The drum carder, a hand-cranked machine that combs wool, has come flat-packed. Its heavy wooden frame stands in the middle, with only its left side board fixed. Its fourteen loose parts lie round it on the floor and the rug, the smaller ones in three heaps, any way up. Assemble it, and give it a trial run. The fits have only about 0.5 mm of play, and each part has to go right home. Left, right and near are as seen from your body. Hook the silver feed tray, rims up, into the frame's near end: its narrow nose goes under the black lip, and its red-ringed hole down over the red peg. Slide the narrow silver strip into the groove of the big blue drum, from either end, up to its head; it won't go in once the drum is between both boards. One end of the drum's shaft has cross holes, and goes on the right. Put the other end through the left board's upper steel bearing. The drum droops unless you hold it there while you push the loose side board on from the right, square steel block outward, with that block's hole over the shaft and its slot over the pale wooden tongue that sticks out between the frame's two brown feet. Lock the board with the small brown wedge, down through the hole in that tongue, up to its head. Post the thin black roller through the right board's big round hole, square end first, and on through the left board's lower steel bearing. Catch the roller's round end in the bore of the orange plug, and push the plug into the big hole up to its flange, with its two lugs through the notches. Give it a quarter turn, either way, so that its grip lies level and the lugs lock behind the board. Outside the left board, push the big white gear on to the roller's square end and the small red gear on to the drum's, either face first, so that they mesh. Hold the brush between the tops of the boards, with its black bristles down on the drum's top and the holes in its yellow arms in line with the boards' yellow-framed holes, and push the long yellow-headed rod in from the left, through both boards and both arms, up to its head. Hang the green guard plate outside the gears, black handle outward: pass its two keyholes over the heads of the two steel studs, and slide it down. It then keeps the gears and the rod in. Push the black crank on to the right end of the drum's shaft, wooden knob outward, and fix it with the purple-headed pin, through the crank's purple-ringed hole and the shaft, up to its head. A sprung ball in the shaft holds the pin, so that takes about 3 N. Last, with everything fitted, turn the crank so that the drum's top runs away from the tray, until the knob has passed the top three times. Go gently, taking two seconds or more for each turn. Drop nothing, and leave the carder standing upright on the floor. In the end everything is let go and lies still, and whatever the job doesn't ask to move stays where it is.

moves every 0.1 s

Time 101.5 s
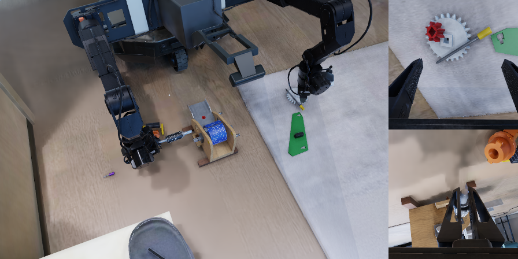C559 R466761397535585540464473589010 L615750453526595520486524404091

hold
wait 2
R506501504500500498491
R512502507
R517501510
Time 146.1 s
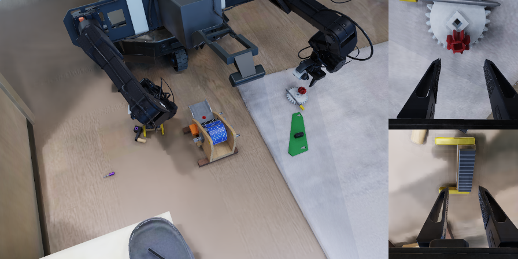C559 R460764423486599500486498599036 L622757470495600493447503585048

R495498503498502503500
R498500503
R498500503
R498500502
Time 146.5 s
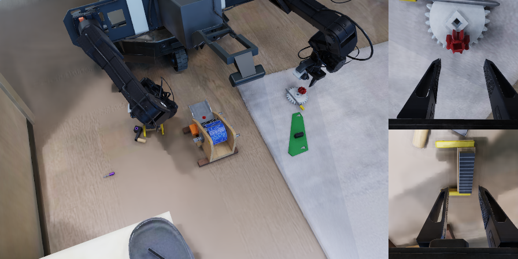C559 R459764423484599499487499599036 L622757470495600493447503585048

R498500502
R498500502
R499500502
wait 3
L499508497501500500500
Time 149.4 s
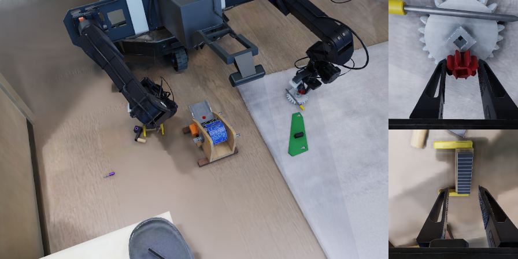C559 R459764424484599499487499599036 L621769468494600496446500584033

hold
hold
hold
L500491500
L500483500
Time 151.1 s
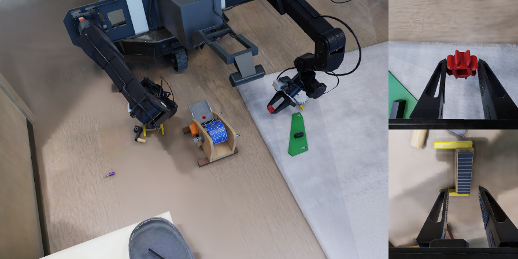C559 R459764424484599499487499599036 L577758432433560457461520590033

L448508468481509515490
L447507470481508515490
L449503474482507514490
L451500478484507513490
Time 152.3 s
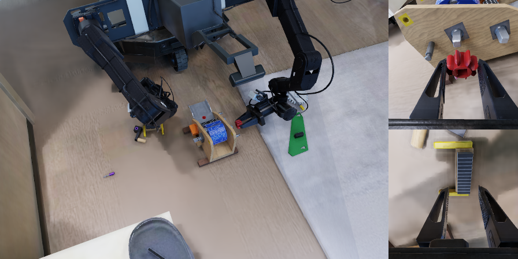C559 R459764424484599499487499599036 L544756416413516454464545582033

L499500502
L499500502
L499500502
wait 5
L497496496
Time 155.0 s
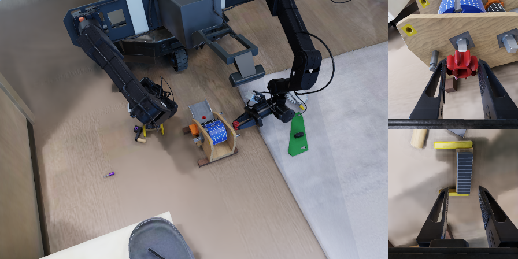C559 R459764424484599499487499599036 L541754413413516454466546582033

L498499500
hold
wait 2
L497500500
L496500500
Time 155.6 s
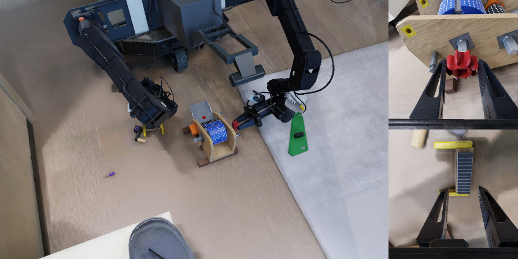C559 R459764424484599499487499599036 L541754413412516454466546582033

L495500500
L495500499500501501490
L496500499
L496501498
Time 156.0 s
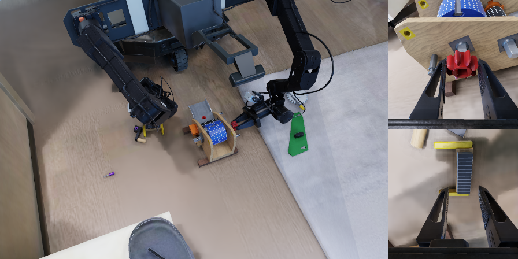C559 R459764424484599499487499599036 L539754412412516455466545583033

L495501499
L495501498
L495500498
L495500498
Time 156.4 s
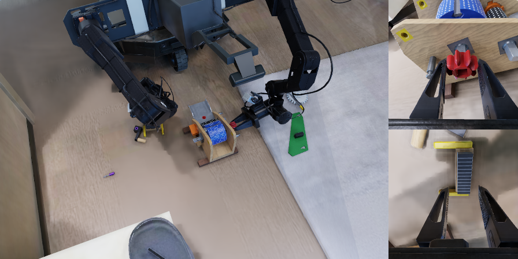C559 R459764424484599499487499599036 L538754412412516455466544583033

L496500498
L496500498
L495500498
L495499498
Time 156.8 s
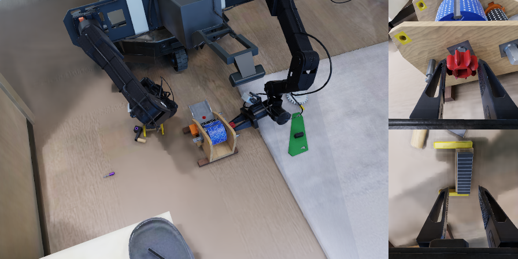C559 R459764424484599499487499599036 L537754411412516455466544583033

L495500498
L495500498
L496500498
L496499498
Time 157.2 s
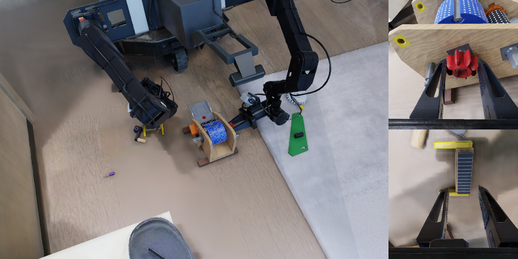C559 R459764424484599499487499599036 L536754411412516455466544583033

L496500498
L496500498
L495500498
L495499498
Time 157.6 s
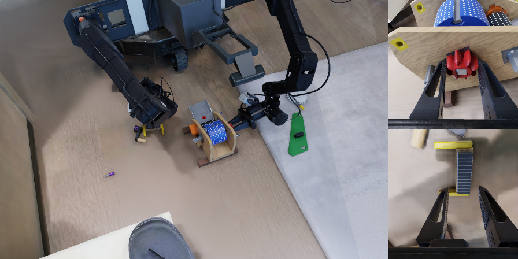C559 R459764424484599499487499599036 L535754410412516455466545583033

L497499499
L497500499
L497500499
L497500499
L497499499
L500500500
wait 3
R498508500
R497516500
R495522500
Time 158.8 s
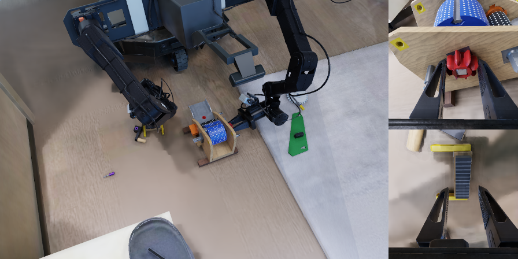C559 R458767424484599499486498599036 L535754410412515455466545583033

R495524499498500500500
R495521498
R496517499
R498513498
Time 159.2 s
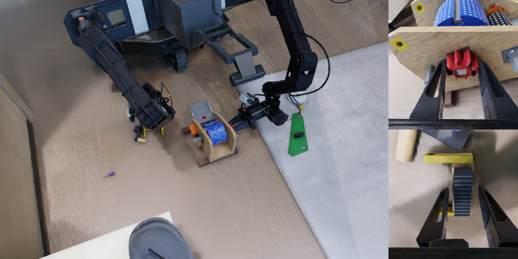C559 R457774424483599498486500599036 L535754410412515455466545582033

R499511498
R499507498
R500503498
R500501498
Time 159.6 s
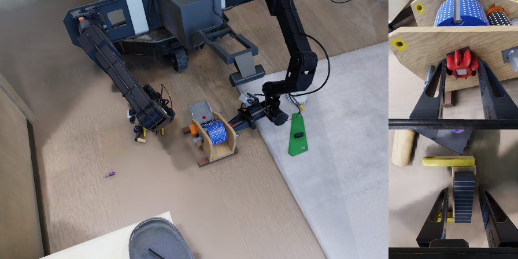C559 R456776424483599498486500599036 L535754410412515455466545582033

hold
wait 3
R500501499500500500475
R500500500500500500475
R500500500500500500485
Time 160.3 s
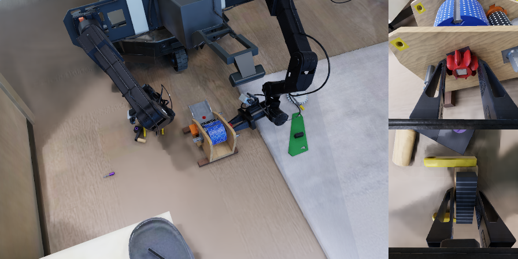C559 R456776424484599498487500599023 L535754410412515455466545582033

R500500500500500500488
R500500500501500500488
R500500500500500500488
hold
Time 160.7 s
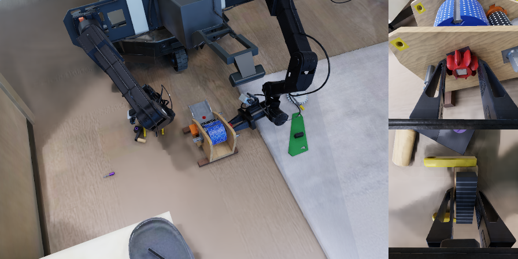C559 R456776424484599498486500599023 L535754410412515455466545582033

hold
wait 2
R500491500
R500482500
R501473500501497500490
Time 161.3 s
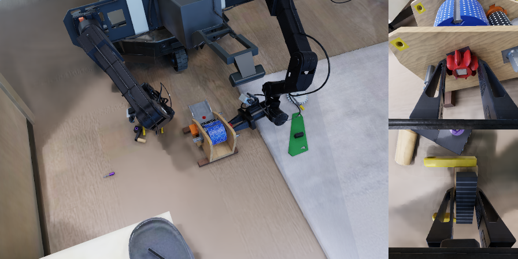C559 R456773424483599498485499599023 L534754410412515455466545582033

R503469498501494500490
R505470496501482499490
R506473495502472498490
R508476489502467498490
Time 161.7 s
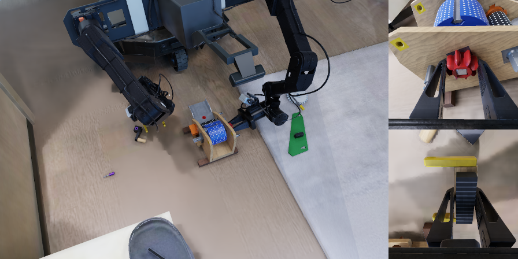C559 R458763423485599496456497590023 L534754410412515455466545582033

R509477483501465499490
R510478472500466498490
R509480466499466497490
R509482458497467497490
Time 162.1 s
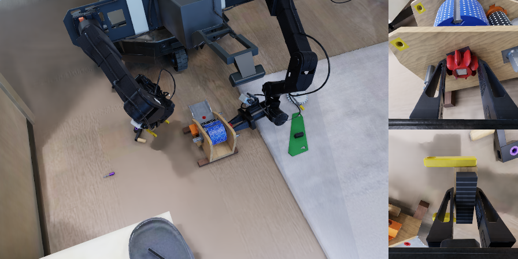C559 R462755412492599490417499556023 L534754410412515455466545582033

R507484455497468497490
R507490454497468498490
R508494452495468498490
R507505457496467498490
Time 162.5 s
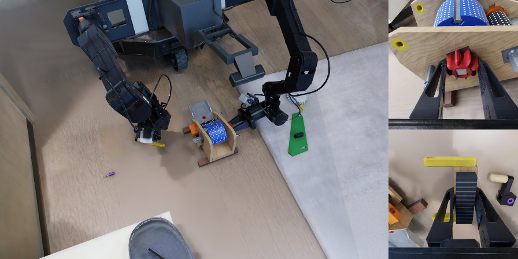C559 R465752397502599486400503508023 L534754410412515455466545582033

R506512462497466499490
R503523470498465501490
R502531476500465502490
R499536484501467502490
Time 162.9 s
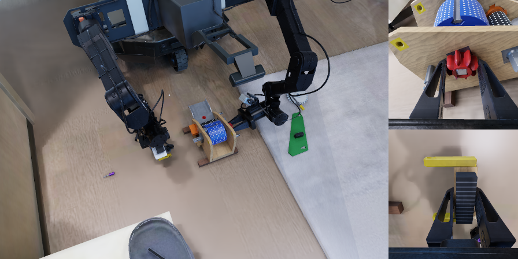C559 R467761386509599487410503458023 L534754410412515455466545582033

R498537488500469502490
R497529491500474501490
R497522492500478501490
R497512492499485501490
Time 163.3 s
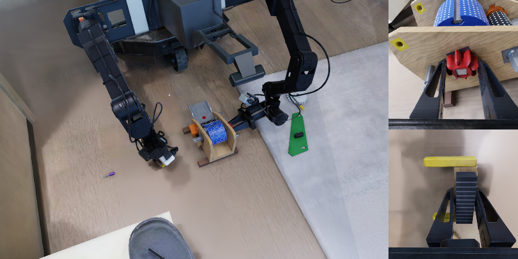C559 R466772383512599491431502428023 L534754410412515455466545582033

R499505492498490500490
R500501496499495499490
hold
hold
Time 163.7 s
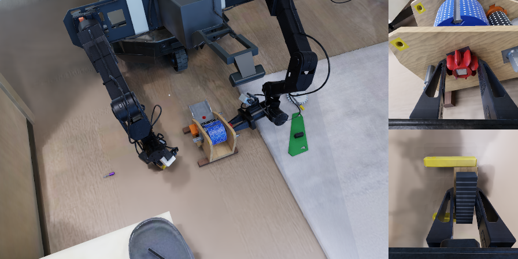C559 R466772382513599491435501424023 L534754410412515455466545582033

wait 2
R500504499
R500508499500501500490
R500510499
R500509500
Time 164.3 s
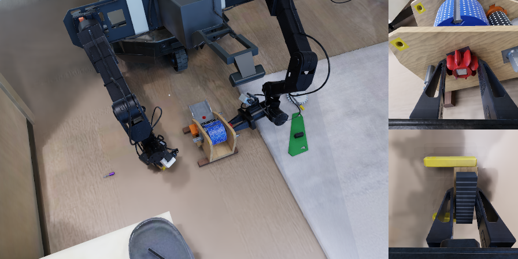C559 R466775381513599491435501424023 L534754410412515455466545582033

R500506500
R500505500
R500503500
hold
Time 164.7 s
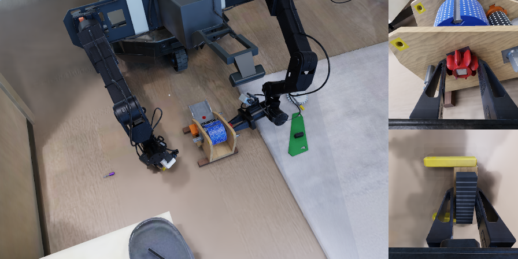C559 R466776382513599491435501424023 L534754410412515455466545582033

hold
hold
R501500499500501500540
R501500499500501500540
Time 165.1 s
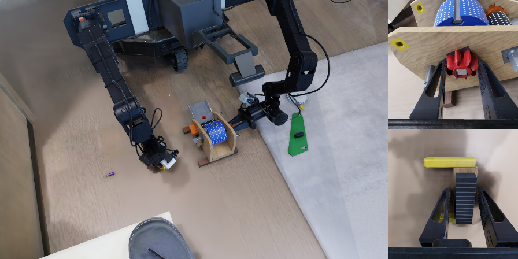C559 R466777381513599490435501424043 L534754410412515455466545582033

R500500499500500500540
R500500500500500500540
R500500500500500500526
R500500501500500500512
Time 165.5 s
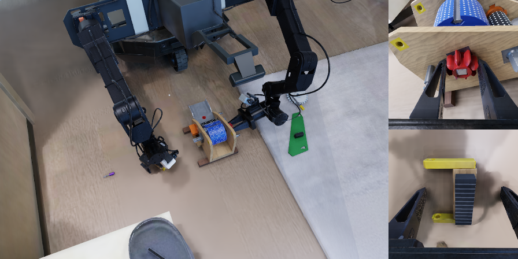C559 R466777381513599490435501424092 L534754410412515455466545582033

hold
hold
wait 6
R499492500
R499483501
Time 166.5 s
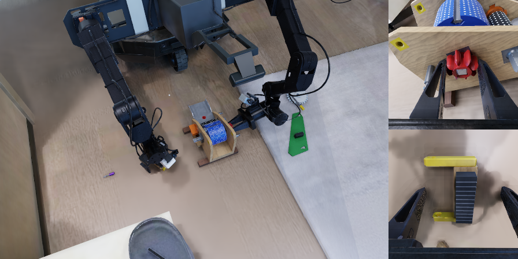C559 R465776382513599491435501424092 L534754410412515455466545582033

R497474502
R497470501
R490471504506503502500
R484474506512505505500
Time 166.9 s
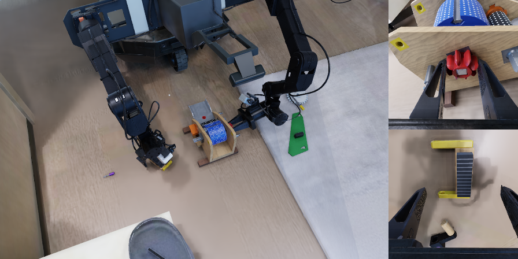C559 R461765385509600499432506427092 L534754410412515455466545582033

R479477500514513505500
R478481494515520505500
R481484485513526505500
R486486480512530504500
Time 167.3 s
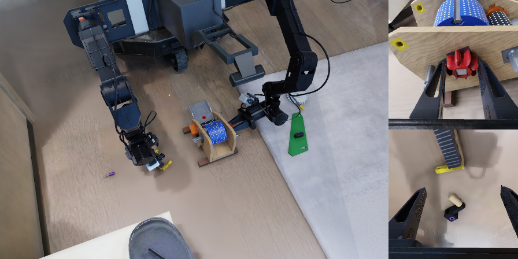C559 R455759384506598517413514452092 L534754410412515455466545582033

R491490479511533503500
R494494479511534503500
R499499481512534502500
R502503482512534501500
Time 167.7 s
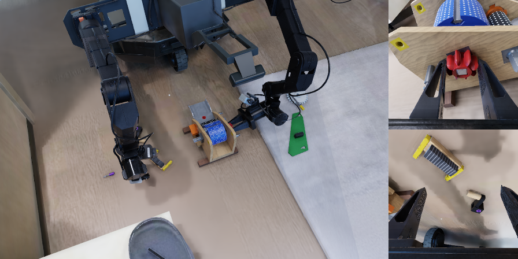C559 R454757377515595529401515503092 L534754410412515455466545582033

R505511488515533500500
R507517491517531499500
R509522497518526498500
R509523502518522498500
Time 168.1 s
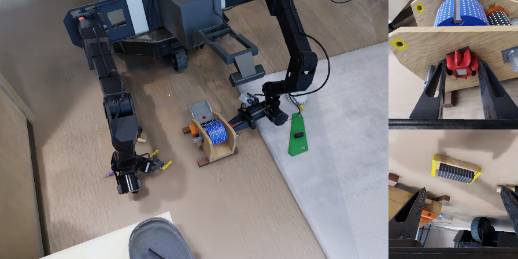C559 R458763376531585542412510546092 L534754410412515455466545582033

R508518504517518499500
R506514503514515499500
R504506500509511500500
R501501498506508501500
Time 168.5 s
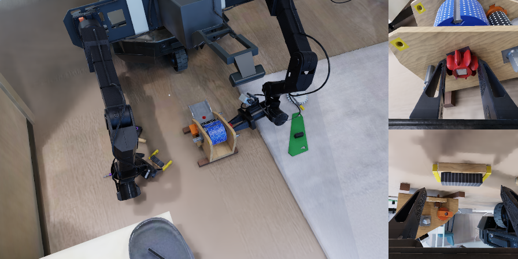C559 R460767378541577549422500563092 L534754410412515455466545582033

R500499497503504501500
R500499497
hold
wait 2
R503506504
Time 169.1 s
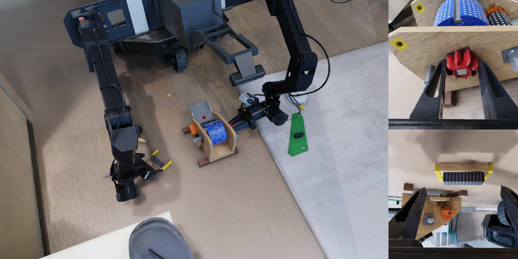C559 R460767377541577549424499565092 L534754410412515455466545582033

R506512510501499500500
R510517514
R511518516
R510516512
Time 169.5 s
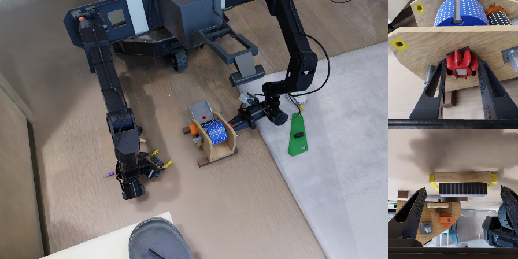C559 R463773381541576550424499565092 L534754410412515455466545582033

R508512509
R506509507
R505508505
R504505502
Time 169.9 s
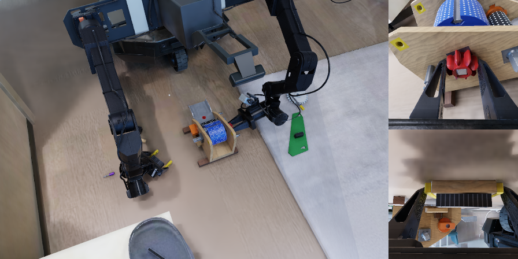C559 R465776384541576551424498564092 L534754410412515455466545582033

R502502501
hold
hold
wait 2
R501500500499499500479
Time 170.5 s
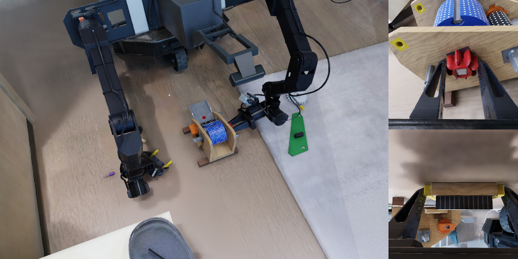C559 R465777384541576551423499564088 L534754410412515455466545582033

R501500500499499500479
R501500500500500500488
R500500500500500500489
R500500500500500500489
R500500500500500500489
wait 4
R500491499
R500481498
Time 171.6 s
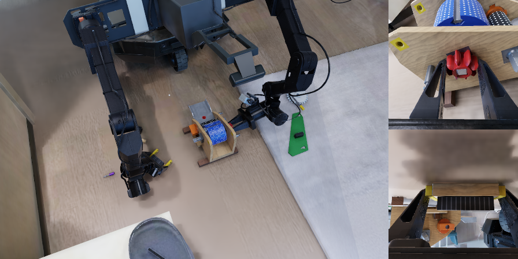C559 R466775384541576551423498564083 L534754410412515455466545582033

R499470496496496496490
R498464494492492492490
R495464492486485486490
R494466491481480480490
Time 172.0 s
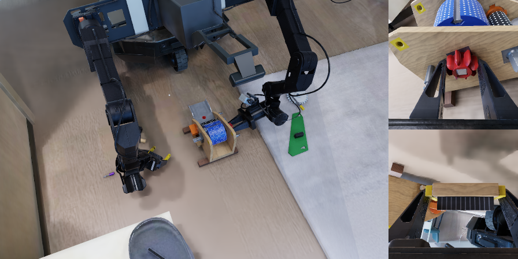C559 R465763382545576547415520548083 L534754410412515455466545582033

R495470491478479479490
R496473492477479479490
R500475494477478478490
R501476494476479478490
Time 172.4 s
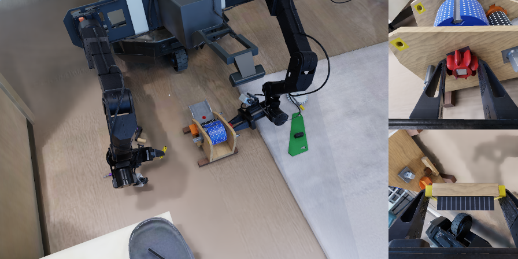C559 R465753379556574538419558508083 L534754410412515455466545582033

R503478496475479478490
R503479497475479478490
R505482499475480478490
R505485499475481478490
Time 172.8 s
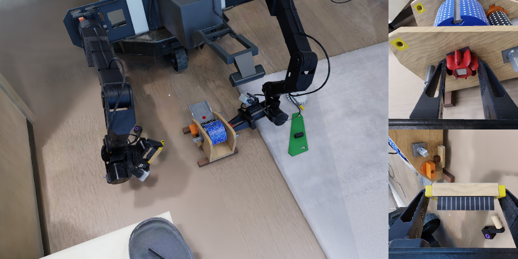C559 R468745377571564531451575456083 L534754410412515455466545582033

R505490501474480478490
R504495502474480479490
R505502504474481479490
R505509506474481479490
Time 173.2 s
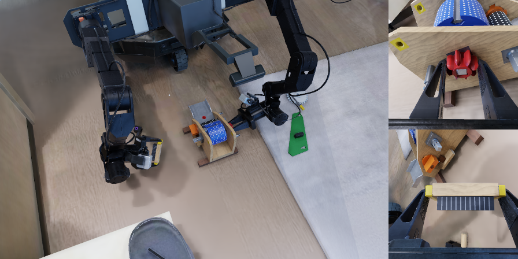C559 R470744377579554529486562423083 L534754410412515455466545582033

R504518509473481480490
R505525511474482481490
R504533513475483484490
R503538515476484486490
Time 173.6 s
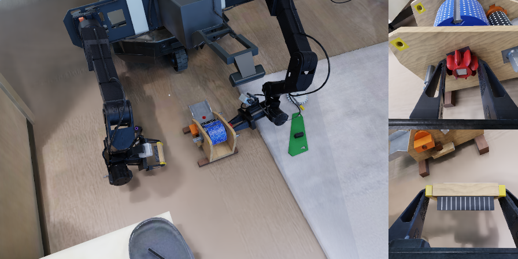C559 R472756382584544532524523406083 L534754410412515455466545582033

R503535515480487489490
R502529514484489492490
R502518509488492494490
R502510505492495495490
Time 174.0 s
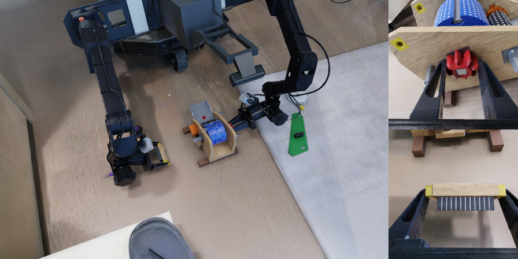C559 R472763387584543534536504407083 L534754410412515455466545582033

R501504502496498497490
hold
hold
hold
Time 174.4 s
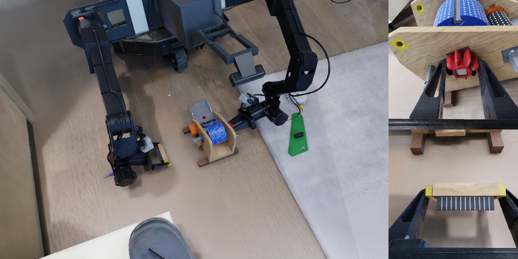C559 R472764387584542534537501407083 L534754410412515455466545582033

hold
R500504500499500503490
R500507500498500506490
R501508500498500505490
R501508500499501503490
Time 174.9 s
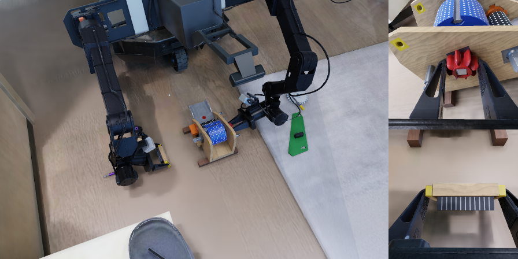C559 R473767386582548533537501407083 L534754410412515455466545582033

R500507500
R499507501
R500505501
R501502500
